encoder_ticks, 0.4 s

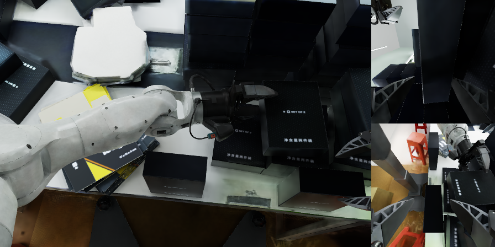R joints -146 -8 150 -109 31 11 85, 296 -305 223, 0 55 -83, 100 0 0, 79. L joints 30 -71 4 -65 33 -22 21, 486 -176 143, 23 -97 -11, -2 11 -99, 73. Camera 120 -25 792, 41 4 -91, 10 -99 0
384,1954,3751,808,2395,2173,3015,79,2386,1244,2099,1305,2426,1795,2281,73

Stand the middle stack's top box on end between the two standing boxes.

384,1954,3751,808,2395,2173,3015,80,2396,1212,2104,1349,2445,1778,2318,74
